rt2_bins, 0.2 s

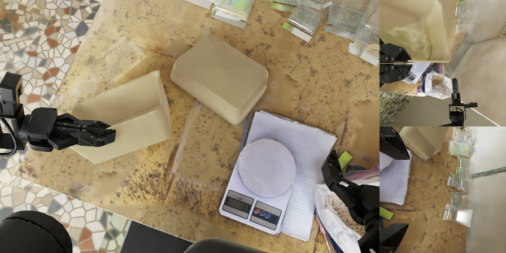R 368 -210 222, 80 16 -58, 18 -98 -3, 108. L 223 289 205, 31 -92 -22, -79 -38 49, 5. Camera 149 78 845, 23 9 -97, 36 -93 0

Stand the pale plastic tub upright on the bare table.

0 128 128 128 128 128 128 0 115 115 122 143 113 110 255
